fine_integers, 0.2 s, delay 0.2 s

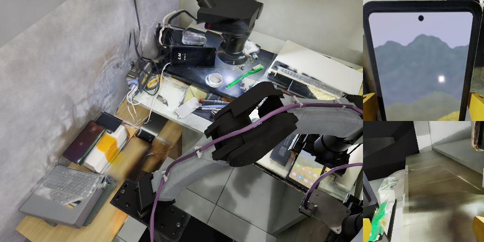R 127 -234 285, 14 0 -99, 98 -18 14, 93. L 325 -166 218, 15 0 -99, -9 -100 -1, 81. Camera -118 2 868, 48 27 -83, 49 -87 0
12717,-23358,28482,23357,19565,1609,9275,32531,-16626,21788,-31254,1359,-2429,8085

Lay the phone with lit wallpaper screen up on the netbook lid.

12720,-23354,28484,23354,19548,1601,9298,32969,-17274,21219,-31157,1079,-3183,7060
